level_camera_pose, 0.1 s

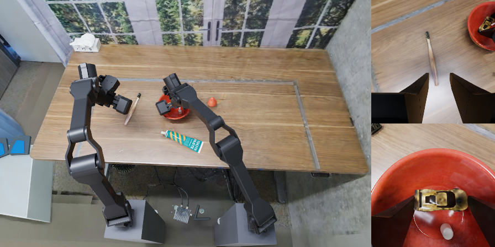R -66 891 610, -22 86 46, 89 -1 46, 66. L -290 767 538, 22 87 45, 89 0 -46, 28. Camera 934, -1 87 49, 100 1 0
R483723402478586546589499546066 L428692384522587545589500454028

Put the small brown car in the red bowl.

R483726403478586547589498546031 L428692384522587545589501454029
